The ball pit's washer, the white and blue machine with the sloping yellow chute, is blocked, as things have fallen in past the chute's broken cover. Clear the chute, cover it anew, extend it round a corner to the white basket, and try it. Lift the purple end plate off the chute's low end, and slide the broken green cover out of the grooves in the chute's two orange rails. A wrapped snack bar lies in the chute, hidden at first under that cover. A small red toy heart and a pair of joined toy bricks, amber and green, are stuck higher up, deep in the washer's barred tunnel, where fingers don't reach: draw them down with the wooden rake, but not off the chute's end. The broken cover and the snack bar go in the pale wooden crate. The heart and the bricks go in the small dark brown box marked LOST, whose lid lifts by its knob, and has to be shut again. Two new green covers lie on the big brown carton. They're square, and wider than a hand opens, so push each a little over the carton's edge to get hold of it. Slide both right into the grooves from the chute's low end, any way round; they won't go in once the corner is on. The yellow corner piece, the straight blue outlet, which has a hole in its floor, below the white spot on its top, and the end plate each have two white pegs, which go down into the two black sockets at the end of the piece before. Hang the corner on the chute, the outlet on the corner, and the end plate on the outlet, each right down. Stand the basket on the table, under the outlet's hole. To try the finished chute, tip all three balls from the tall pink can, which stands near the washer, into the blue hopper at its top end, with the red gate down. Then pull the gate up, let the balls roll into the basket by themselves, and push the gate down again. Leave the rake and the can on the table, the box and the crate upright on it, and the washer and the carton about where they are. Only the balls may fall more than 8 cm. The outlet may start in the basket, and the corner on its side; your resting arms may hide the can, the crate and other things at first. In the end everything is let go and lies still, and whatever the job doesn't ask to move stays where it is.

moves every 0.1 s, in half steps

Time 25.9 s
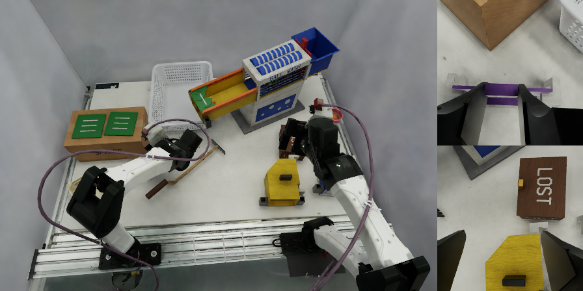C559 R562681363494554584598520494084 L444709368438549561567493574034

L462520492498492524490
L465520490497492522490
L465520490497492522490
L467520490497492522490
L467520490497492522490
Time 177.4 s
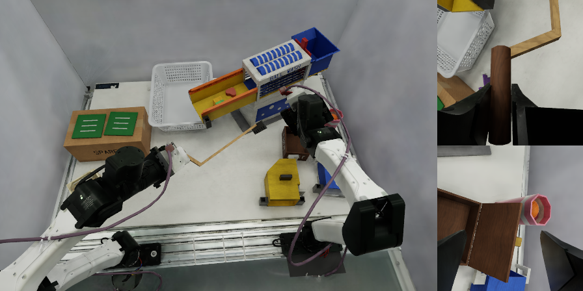C559 R581683387527550583579440510082 L468663335556545569554543428020

L528592500472460494490
L536592506476458492490
L546590507481458489490
L551582511487454487490
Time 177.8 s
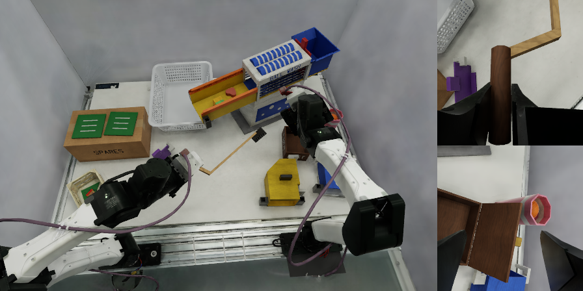C559 R581683387527550583579440510082 L475676332548554570566531431020

L555572512491454483490
L561566512495452482490
L563564512497452480490
L561558514499452480490
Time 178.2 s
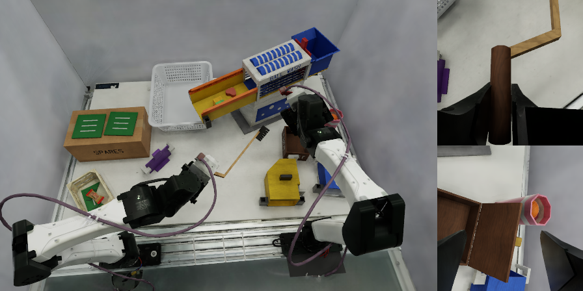C559 R581683387527550583579440510082 L487685331541554574578522441020

L563558512503454478490
L563558512505454478490
L563558512507454478490
L563560510507456478490
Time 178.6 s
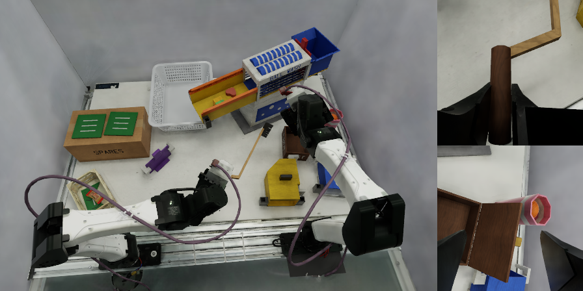C559 R581683387527550583579440510082 L499694329534551579588514454020

L563556512509458479490
L559544512511460477490
L547522515513466479490
L537514516515470481490
